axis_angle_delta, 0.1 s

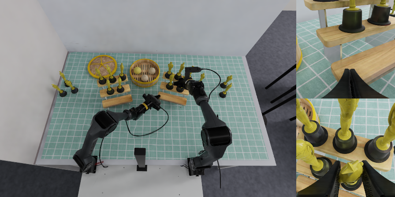R 464 -236 197, 69 5 -72, 8 -100 0, 27. L 413 -98 70, 69 -68 -27, -70 -71 0, 0. Camera -89 -18 1022, 46 -1 -89, 2 -100 2

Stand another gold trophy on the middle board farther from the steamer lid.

right position: -0.1 0.0 -0.2; rotation: 0.08 0.97 0.21 0.2; gripper: 2.1
left position: -0.6 0.7 -2.8; rotation: 0.64 0.77 0.07 4.5
